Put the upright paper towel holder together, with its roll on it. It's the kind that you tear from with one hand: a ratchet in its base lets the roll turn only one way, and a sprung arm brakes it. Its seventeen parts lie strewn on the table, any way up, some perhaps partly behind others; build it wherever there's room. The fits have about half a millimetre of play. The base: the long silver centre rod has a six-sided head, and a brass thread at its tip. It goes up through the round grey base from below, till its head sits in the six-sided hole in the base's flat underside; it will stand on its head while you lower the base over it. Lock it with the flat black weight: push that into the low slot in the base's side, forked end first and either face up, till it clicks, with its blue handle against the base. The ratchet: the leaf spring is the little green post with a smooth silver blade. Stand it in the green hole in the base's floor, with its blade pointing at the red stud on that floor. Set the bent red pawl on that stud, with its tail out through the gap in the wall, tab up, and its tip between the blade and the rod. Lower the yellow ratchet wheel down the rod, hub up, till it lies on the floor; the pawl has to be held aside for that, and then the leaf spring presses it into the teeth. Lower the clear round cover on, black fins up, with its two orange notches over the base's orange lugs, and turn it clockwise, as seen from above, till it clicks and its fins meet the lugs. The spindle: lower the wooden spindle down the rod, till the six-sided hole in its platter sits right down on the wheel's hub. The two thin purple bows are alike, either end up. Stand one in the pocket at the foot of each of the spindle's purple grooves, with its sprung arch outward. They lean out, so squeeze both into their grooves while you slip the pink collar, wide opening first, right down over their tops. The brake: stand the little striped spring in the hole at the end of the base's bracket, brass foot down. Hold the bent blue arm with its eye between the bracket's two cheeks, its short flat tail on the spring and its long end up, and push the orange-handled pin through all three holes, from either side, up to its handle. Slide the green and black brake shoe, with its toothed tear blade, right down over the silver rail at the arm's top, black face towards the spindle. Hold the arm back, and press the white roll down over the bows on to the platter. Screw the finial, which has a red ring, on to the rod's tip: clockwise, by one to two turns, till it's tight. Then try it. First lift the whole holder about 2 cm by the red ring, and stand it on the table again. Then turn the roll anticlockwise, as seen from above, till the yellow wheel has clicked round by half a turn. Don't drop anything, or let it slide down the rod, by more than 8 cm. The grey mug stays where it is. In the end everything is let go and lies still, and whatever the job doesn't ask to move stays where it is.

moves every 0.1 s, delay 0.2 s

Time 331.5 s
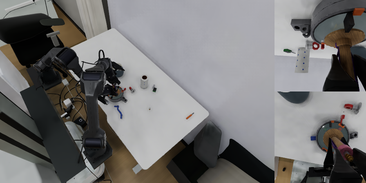C557 R454735421508599512580501439026 L455752423542570558418502557030

R500502498499500500509 L500501500500500500522
R500502498499500500507 L500501500500500500513
hold
L501497500
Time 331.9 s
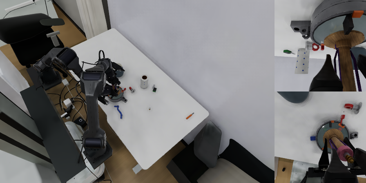C557 R454737421508599511580500440035 L455753423541571558418502557051

R500498501 L501497500
R500498501 L501497500
R500498501 L501497500
L501498500
L501498500
L501498500
L501498500
L501498500
L501498500
L501498500
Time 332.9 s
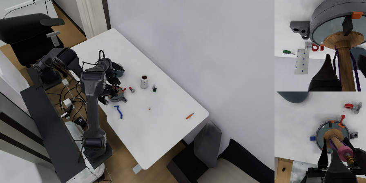C557 R455736422508599512580501440035 L455752423541571557417502556051

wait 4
R498495499 L497496497
R497489498 L495492493
R498479496499499499500 L488486488500501501500
R499469496499497498500 L481484486500500503500
R510463497498491495500 L468490493502501507500
R522460497496485491500 L459498500504502510500
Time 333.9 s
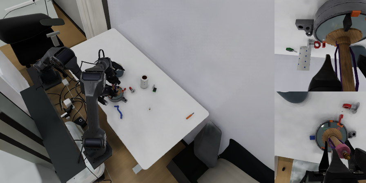C557 R455732421509599511579500439035 L453748420542571557418503557051

R537469495492476487500 L447510512506503514500
R549479492488471483500 L441517520508504517500
R554499488484467483500 L436518525508504519500
R555515484480465484500 L435516526507504519500
